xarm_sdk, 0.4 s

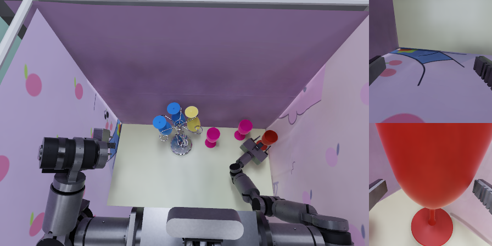R 502 -433 113, 64 -72 -28, -75 -67 1, 77. L 378 430 333, 30 -3 -95, -95 1 -30, 78. Camera 52 38 1330, 42 2 -91, 3 -100 -1
right.set_servo_cartesian([501.5, -433.0, 113.3, 178.8, -73.7, -47.0])
right.set_gripper_position(843)
left.set_servo_cartesian([378.4, 430.3, 333.0, -162.5, -1.2, -91.2])
left.set_gripper_position(846)

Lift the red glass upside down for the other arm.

right.set_servo_cartesian([515.4, -449.9, 106.2, 178.5, -74.0, -46.9])
right.set_gripper_position(844)
left.set_servo_cartesian([378.6, 430.3, 332.7, -162.6, -1.1, -91.3])
